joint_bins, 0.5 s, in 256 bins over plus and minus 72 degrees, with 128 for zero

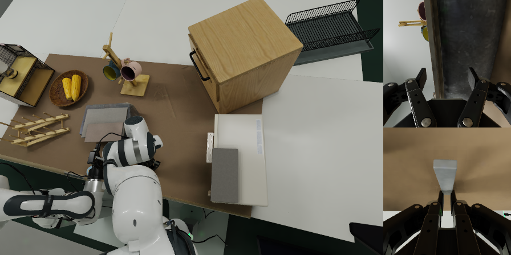R joints 92 -20 -71 -145 -6 113 32, 283 -222 27, -46 2 -89, -3 -100 0, 14. L joints -65 11 -17 -143 89 90 -60, 347 28 105, 98 21 -5, -6 3 -100, 70. Camera 255 -583 921, 30 20 -93, 20 -97 -15

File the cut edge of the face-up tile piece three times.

129 129 127 128 128 129 127 0 130 128 130 128 132 130 128 205
